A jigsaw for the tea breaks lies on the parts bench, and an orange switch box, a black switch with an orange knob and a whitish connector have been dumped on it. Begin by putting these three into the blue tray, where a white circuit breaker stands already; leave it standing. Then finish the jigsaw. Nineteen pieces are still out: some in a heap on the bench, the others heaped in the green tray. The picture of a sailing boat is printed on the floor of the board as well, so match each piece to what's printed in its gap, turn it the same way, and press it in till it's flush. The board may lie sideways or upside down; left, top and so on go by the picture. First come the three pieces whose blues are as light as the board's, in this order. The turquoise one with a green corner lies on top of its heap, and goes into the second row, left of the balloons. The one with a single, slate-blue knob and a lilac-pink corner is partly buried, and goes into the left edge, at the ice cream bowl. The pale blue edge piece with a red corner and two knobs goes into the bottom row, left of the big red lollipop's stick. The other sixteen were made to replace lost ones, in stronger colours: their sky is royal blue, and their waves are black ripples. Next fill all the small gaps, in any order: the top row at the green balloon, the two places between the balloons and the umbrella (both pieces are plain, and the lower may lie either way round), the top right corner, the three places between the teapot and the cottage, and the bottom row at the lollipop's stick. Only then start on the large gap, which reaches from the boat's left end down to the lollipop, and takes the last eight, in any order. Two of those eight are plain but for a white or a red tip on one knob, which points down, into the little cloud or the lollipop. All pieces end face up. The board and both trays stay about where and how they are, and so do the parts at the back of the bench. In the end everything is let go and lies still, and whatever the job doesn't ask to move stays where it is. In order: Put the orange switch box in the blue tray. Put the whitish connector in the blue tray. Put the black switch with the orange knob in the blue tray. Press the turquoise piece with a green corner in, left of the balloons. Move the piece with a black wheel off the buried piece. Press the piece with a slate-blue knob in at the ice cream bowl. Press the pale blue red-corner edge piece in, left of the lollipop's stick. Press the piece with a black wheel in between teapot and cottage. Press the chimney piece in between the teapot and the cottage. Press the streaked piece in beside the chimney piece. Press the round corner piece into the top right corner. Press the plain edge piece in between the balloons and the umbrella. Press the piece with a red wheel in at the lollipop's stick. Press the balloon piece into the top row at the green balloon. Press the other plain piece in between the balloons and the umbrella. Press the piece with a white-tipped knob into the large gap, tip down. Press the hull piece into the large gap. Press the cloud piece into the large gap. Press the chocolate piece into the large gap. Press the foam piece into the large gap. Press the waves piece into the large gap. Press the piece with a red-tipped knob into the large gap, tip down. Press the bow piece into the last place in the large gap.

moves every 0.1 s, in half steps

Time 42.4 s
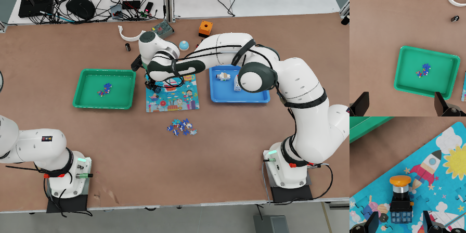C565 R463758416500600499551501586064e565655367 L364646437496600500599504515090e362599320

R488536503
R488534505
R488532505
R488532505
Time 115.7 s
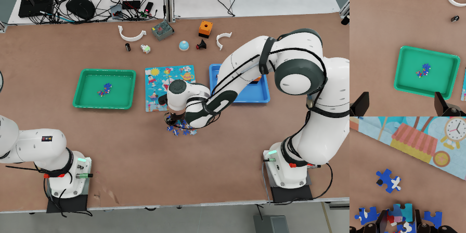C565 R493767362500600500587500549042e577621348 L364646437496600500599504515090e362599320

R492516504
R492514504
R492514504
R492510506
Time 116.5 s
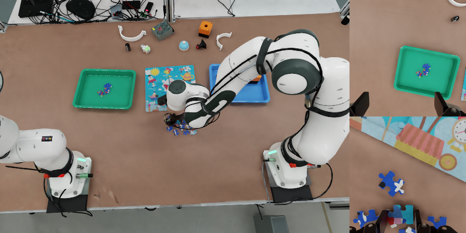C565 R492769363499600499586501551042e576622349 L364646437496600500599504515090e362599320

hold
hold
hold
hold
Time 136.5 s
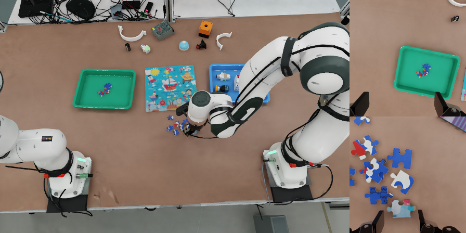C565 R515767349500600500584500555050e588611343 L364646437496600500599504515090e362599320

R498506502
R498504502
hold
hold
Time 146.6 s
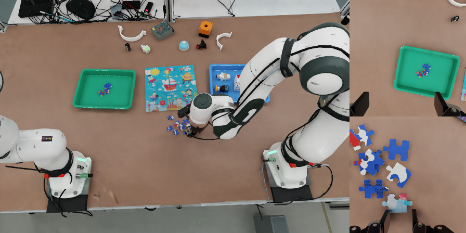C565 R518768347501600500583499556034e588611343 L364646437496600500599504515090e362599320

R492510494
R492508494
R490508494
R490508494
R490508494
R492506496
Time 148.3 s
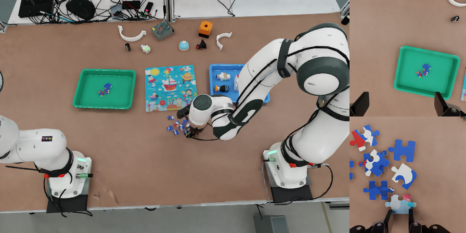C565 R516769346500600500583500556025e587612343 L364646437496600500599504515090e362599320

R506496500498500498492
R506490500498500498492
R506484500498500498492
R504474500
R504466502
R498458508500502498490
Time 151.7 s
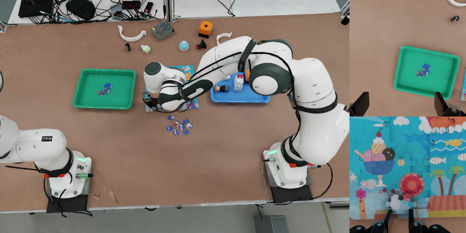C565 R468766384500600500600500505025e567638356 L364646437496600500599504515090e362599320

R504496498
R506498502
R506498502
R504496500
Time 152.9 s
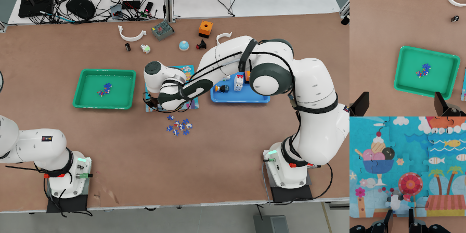C565 R469765384501600500600499506025e567637356 L364646437496600500599504515090e362599320

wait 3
R498504502500498502490
R498508504
R498512504500496502490
R496514506
R496516506500496502490
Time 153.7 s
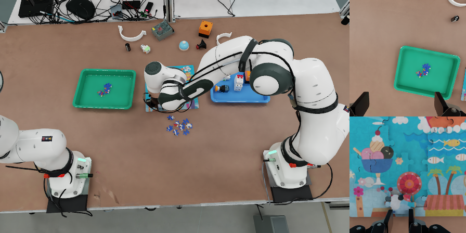C565 R469765383501600500600499507025e567637356 L364646437496600500599504515090e362599320

R494516508
R492516506
R492518506
R490518506
R490516506
R488516505
R488516505
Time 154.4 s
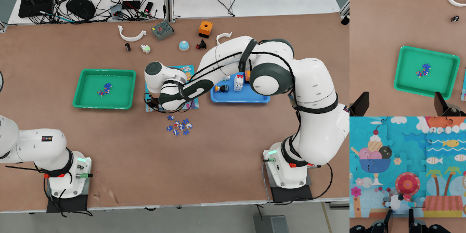C565 R470766383502600500600498508025e567637356 L364646437496600500599504515090e362599320

R488516505
R490514506
R492510506
R492504506
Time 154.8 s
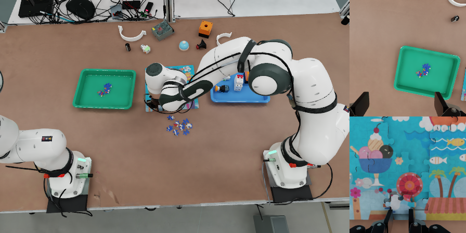C565 R469768383501600500600500508025e567638357 L364646437496600500599504515090e362599320

R494500508
R494498506
R498500504
hold
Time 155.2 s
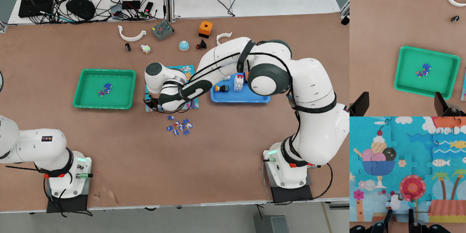C565 R468768384500600500600500508025e566639357 L364646437496600500599504515090e362599320

hold
hold
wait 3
R504498500
R504498500
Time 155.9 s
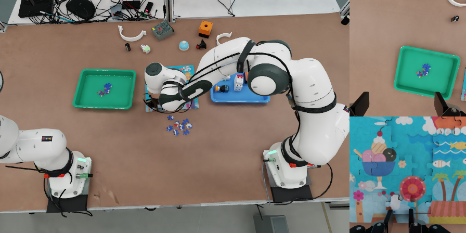C565 R468768384500600500600500509025e566639357 L364646437496600500599504515090e362599320

R504498498
R502498498
R502498498
hold
hold
hold
hold
hold
R502498498
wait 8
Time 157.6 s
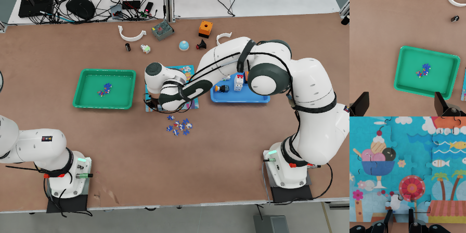C565 R469768384500600500600500509025e567639357 L364646437496600500599504515090e362599320

R502498500500500500514
R502498500500500500507
R502498500500500500507
hold
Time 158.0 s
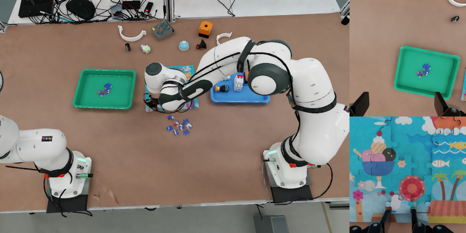C565 R469768384500600500600500509032e567639357 L364646437496600500599504515090e362599320

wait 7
R498498500
R498494500
R498490500
R500486500
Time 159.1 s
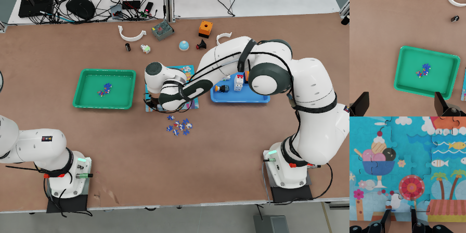C565 R469767384500600500600500509032e567638357 L364646437496600500599504515090e362599320

R500488500
R502492500
R502500498498500500473
R502506498498500500473
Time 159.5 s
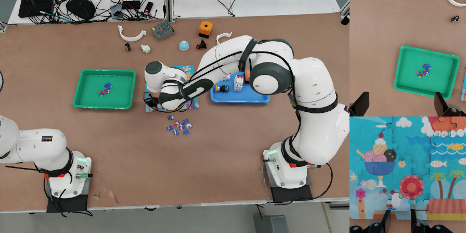C565 R469766384500600500600500509023e567637357 L364646437496600500599504515090e362599320

R500508498498500500475
R498510498498500500491
R496510498
R496514498
R496516500
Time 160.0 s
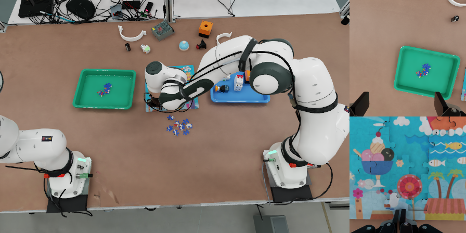C565 R469766384501600500600499509005e567637357 L364646437496600500599504515090e362599320

R494516500
R494518502
R492518502
R492518502
R490516502
R490516504
R490516504
R490514504
R490514504
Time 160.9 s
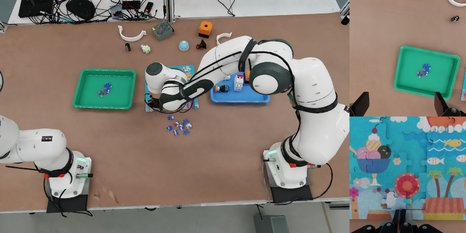C565 R470768383501600499600499509005e567638357 L364646437496600500599504515090e362599320

R488510505
R488506505
R490504506
R492504504
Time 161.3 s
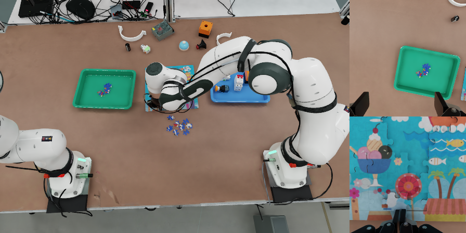C565 R469768384500600499600500509005e567638357 L364646437496600500599504515090e362599320

R494504502
R498504500
R500504500
R500504498
R500504498
R500504498
R500504498
R500504498
R500504498
R500504498
R500504498
R500496498
R500490500
R500488500500496500494
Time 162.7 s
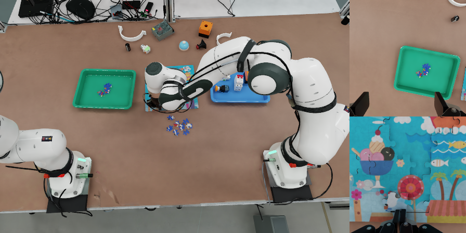C565 R469768384500600500600500508005e567639357 L364646437496600500599504515090e362599320

R500484500500494500514
R500480502500480500500
R500476504500466500500
R500500500500500500491
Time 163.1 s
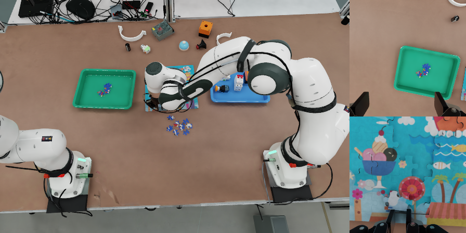C565 R468768385500600500599500514019e567639357 L364646437496600500599504515090e362599320

R500500500500500500486
R500500498500506500486
R506500498
R506500498
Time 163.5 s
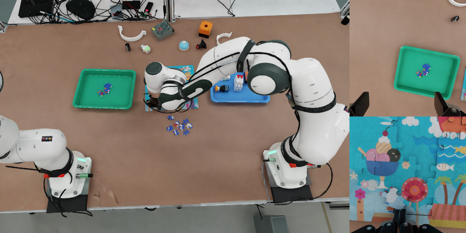C565 R468768385499600500599501514005e567639358 L364646437496600500599504515090e362599320

R506494498500502498529
R506490498500498498529
R506482500500484498529
R508476502500470498515
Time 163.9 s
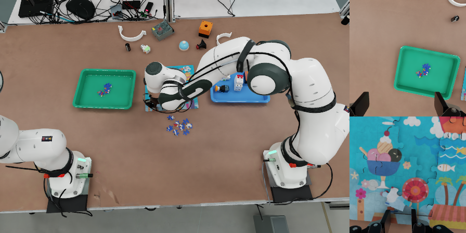C565 R468768385499600500599501517033e567639358 L364646437496600500599504515090e362599320

R508470506500444498500
R506464510500426498500
R505464512500406496500
R505468514498392496500
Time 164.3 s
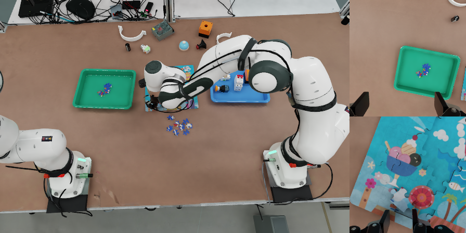C565 R467766386499600500585501553035e568640360 L364646437496600500599504515090e362599320

R505474516498384496500
R503482516498380496500
R503486514498388498500
R503488512498396498500
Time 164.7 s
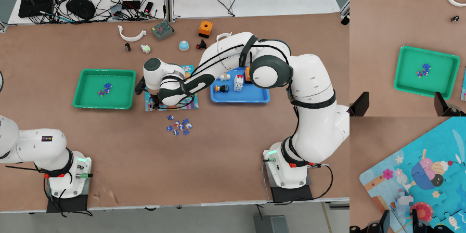C565 R467766389500600500539500592035e569642364 L364646437496600500599504515090e362599320

R504488508498416498500
R504486508500432496500
R504484504500454496500
R504482502500470498500
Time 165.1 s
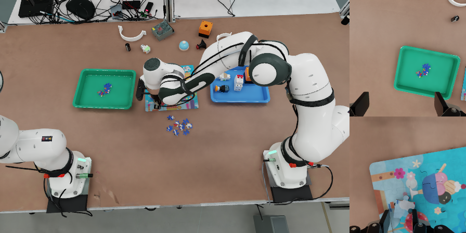C565 R467768390500600500508500600035e570645366 L364646437496600500599504515090e362599320

R504480500500484498500
R506478500500490498500
R506476500500494498500
R506476500
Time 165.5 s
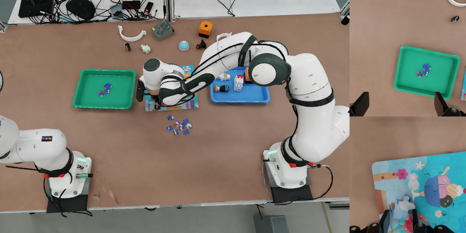C565 R467768390500600500504500600035e570645366 L364646437496600500599504515090e362599320

R506476500
R506478502
R506484502
R506490502
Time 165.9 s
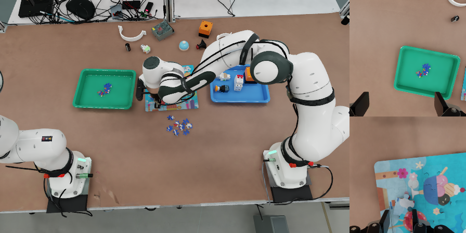C565 R467766390500600499502501600035e571645367 L364646437496600500599504515090e362599320

R506494500
R504496498
R504496498
R502496498
R504498498
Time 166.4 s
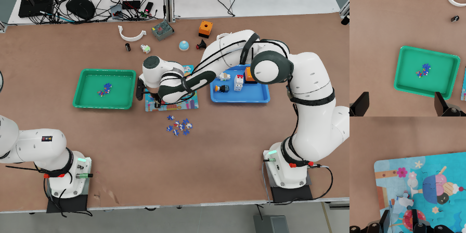C565 R467765390501600499502501600035e571645367 L364646437496600500599504515090e362599320

R502498498
R502500496
R504502496
R504502496
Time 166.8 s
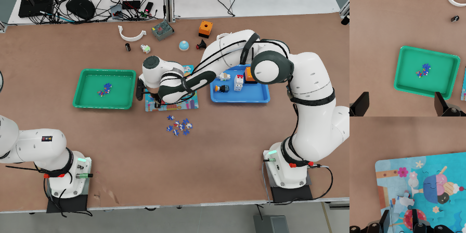C565 R468765390501600499502501600035e571644367 L364646437496600500599504515090e362599320

hold
hold
hold
R500500504
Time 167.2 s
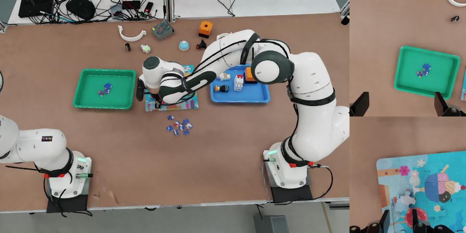C565 R468765390501600500501500600035e571644367 L364646437496600500599504515090e362599320

hold
Re498502500
R498500496e500502500
R496500494e500502500
R496500496e500502500
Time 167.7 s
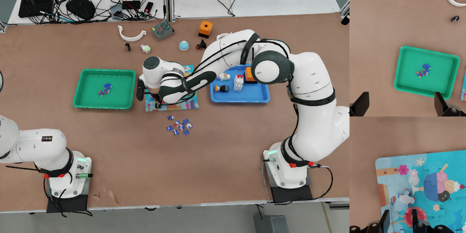C565 R468765390501600500501500600035e571644367 L364646437496600500599504515090e362599320

R496500496
hold
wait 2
R494502502500512502500
R488502505500522502500
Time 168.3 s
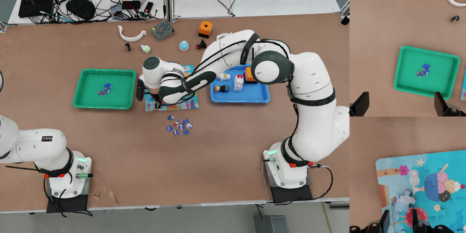C565 R468765389501600500504500600035e571644367 L364646437496600500599504515090e362599320

R486504505500524502500
R482504509500528502500
R477506511500532502500
R475506511500530502500
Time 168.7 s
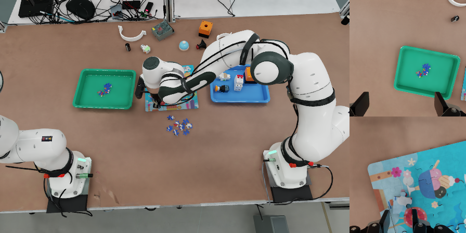C565 R468765390501600501518499598035e571644367 L364646437496600500599504515090e362599320

R478506507498520502500
R480506503496512502500
R482506499496508502500
R484508499494506502500
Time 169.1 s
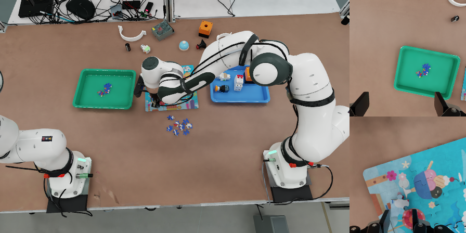C565 R467765391501600502523498597035e570644366 L364646437496600500599504515090e362599320

R486508499494504502500
R486508497494504502500
R488508495
R492508496
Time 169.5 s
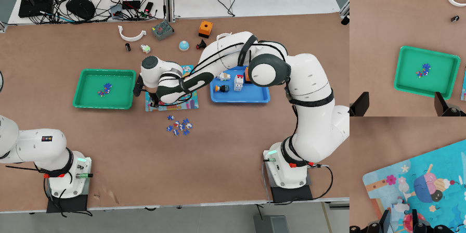C565 R465765391500600500525500597035e569646366 L364646437496600500599504515090e362599320

R496504498
hold
R504498500
R506496500
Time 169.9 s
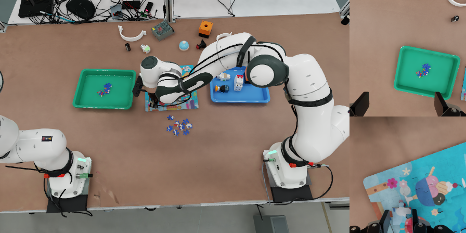C565 R464766391500600500526500597035e569647366 L364646437496600500599504515090e362599320

R506496500
R506496500
R506496500
R504496500
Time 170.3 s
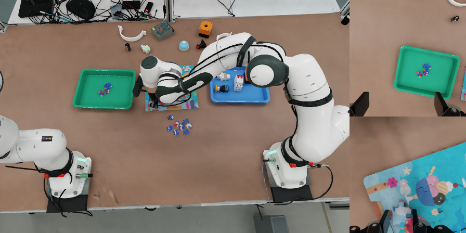C565 R464766391500600499525501597035e569647366 L364646437496600500599504515090e362599320

R504496500
R504496500
R502496500
R502498500
R502500500
R500504500
R500506500
R500508500
R500510500
R500512500
R500514500
R500514498
R500514496
R498516496
R498516496
R500516496
R498516494
R498516494
R498516494
R498516494
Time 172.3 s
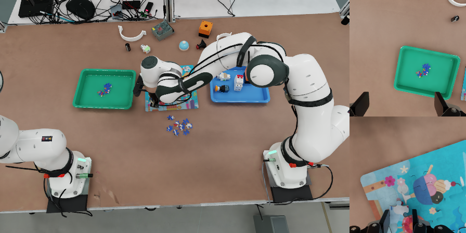C565 R465767391501600500525500597035e569647366 L364646437496600500599504515090e362599320

R498514494
R496510498
R496506500
R494502504
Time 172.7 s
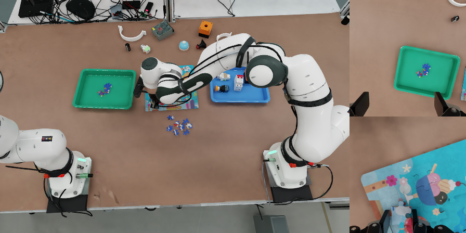C565 R465768391501600499525501597035e568648366 L364646437496600500599504515090e362599320

R496502502
hold
hold
hold
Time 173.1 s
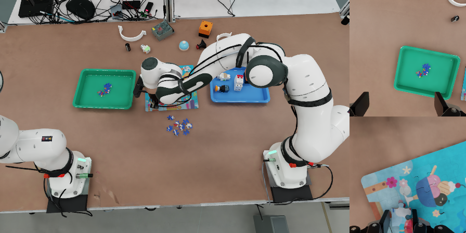C565 R465768391500600499525501597035e568648366 L364646437496600500599504515090e362599320

hold
R500500502
hold
R500498502502500500482
R500498502502500500482
R502496500502500500484
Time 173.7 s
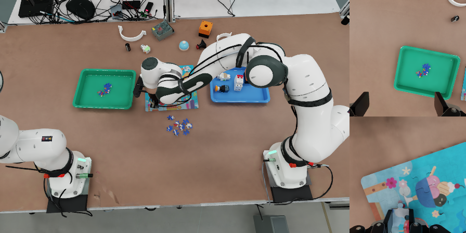C565 R465768391500600499525501597026e568648366 L364646437496600500599504515090e362599320

R502494500500500498491
R502490498500498498491
R504486498500496498491
R506480496500486498490
R510474494500478498490
R514472493500468498490
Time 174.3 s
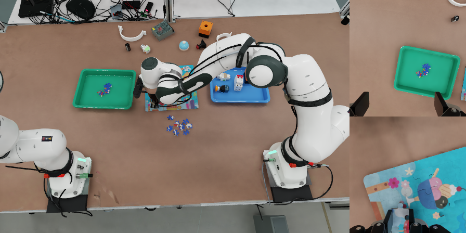C565 R464768391500600499519501598026e569647366 L364646437496600500599504515090e362599320

R520472491500462498490
R526474493502462498490
R530476495502464498490
R528480499502472498490
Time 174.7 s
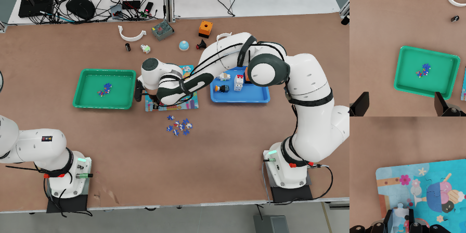C565 R465767389500600499501501600026e569646367 L364646437496600500599504515090e362599320

R524482499502480498490
R518482503502488498490
R514480503502492500490
R512480503
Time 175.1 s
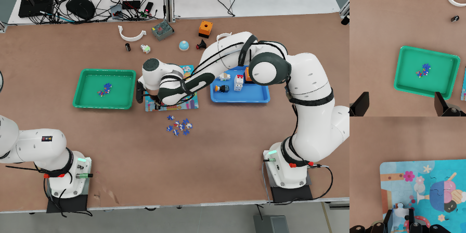C565 R467768388500600499496501600026e570646367 L364646437496600500599504515090e362599320

R512478505
R512478505
R512480505
R510486502
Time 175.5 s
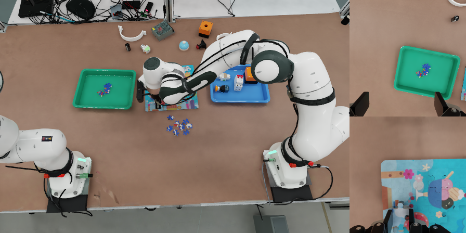C565 R467765389499600499494501600026e572644368 L364646437496600500599504515090e362599320

R508494500
hold
hold
R498504500
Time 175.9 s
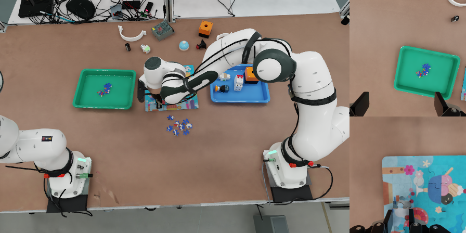C565 R469765389500600500494500600026e573643368 L364646437496600500599504515090e362599320

R496502502
R496502502
R496502502
R496502502
R496502502
R496502502
R496502502
R494506502
R494508502
R494512502
R492516502
R492516502
R492516502
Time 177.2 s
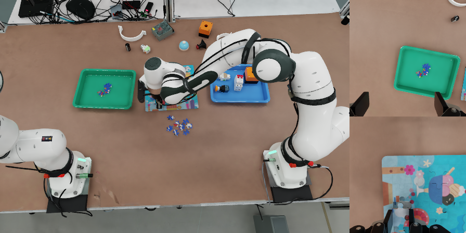C565 R469766389500600499494501600026e572644368 L364646437496600500599504515090e362599320

R492514502
R492512502
R492510502
R492508502
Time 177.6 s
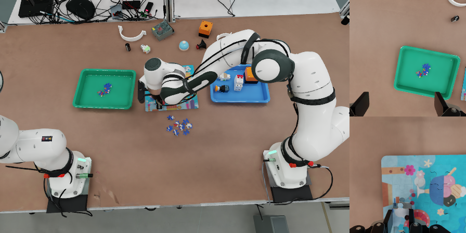C565 R469767389500600499494501600026e572645368 L364646437496600500599504515090e362599320

R492508502
R494506502
R496504502
hold
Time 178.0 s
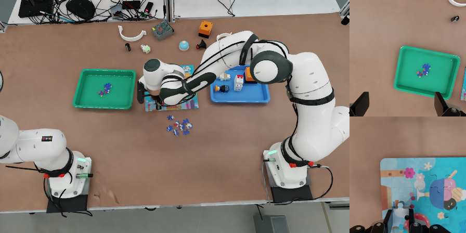C565 R468768389500600499493501600026e571646368 L364646437496600500599504515090e362599320

hold
hold
hold
hold
hold
hold
hold
R500500500
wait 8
R500500500500500498514
R500500500500500498507
